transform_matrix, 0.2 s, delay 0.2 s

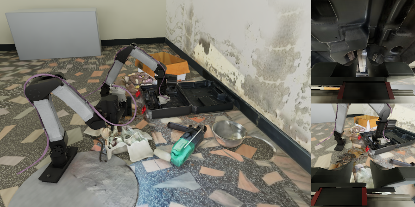R 242 -47 196, 1 100 0, 100 -1 0, 56. L 386 323 32, 1 0 -100, -95 -32 -1, 30. Camera 523 -958 729, -12 87 -48, 99 13 0
right matrix: 0.000 1.000 0.006 0.242 0.000 -0.006 1.000 -0.047 1.000 0.000 0.000 0.196; gripper: 0.056
left matrix: 0.318 -0.948 0.008 0.386 -0.948 -0.318 0.005 0.323 -0.002 -0.010 -1.000 0.032; gripper: 0.030

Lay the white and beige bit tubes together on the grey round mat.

right matrix: 0.002 1.000 0.007 0.242 0.001 -0.007 1.000 -0.047 1.000 -0.002 -0.001 0.196; gripper: 0.057
left matrix: 0.322 -0.937 0.134 0.385 -0.946 -0.326 -0.002 0.324 0.045 -0.126 -0.991 0.082; gripper: 0.000
